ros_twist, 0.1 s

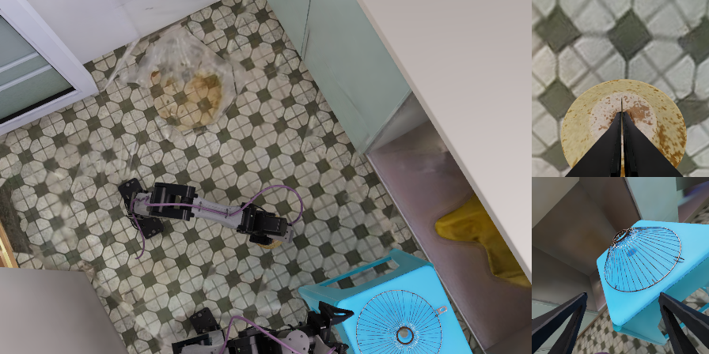R 337 -358 528, 87 -34 -36, -49 -69 -53, 89. L 326 -37 17, 24 -23 -94, -68 -73 1, 2. Camera 232 -166 2000, 8 15 -99, 86 -50 0

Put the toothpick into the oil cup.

right_twist: {linear: {x: 0.000, y: 0.000, z: 0.000}, angular: {x: 0.00, y: 0.00, z: 0.00}}
right_gripper: {position: 0.090}
left_twist: {linear: {x: 0.000, y: -0.007, z: 0.000}, angular: {x: 0.00, y: 0.00, z: 0.00}}
left_gripper: {position: 0.040}
